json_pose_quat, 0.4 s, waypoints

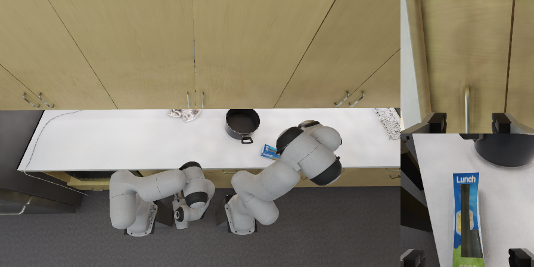R 309 -639 135, 15 39 -91, 94 -35 0, 77. L 168 112 -118, 98 19 1, 0 2 -100, 40. Camera -160 -46 1230, 48 -1 -88, -1 -100 1
{"right": {"position": [0.309, -0.639, 0.135], "rotation": [0.122, -0.803, -0.555, -0.176], "gripper": 0.077}, "left": {"position": [0.168, 0.112, -0.118], "rotation": [0.552, -0.541, 0.452, -0.446], "gripper": 0.040}}

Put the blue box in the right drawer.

{"right": {"position": [0.310, -0.640, 0.127], "rotation": [0.125, -0.805, -0.551, -0.179], "gripper": 0.078}, "left": {"position": [0.143, 0.038, -0.110], "rotation": [0.503, -0.491, 0.520, -0.485]}}
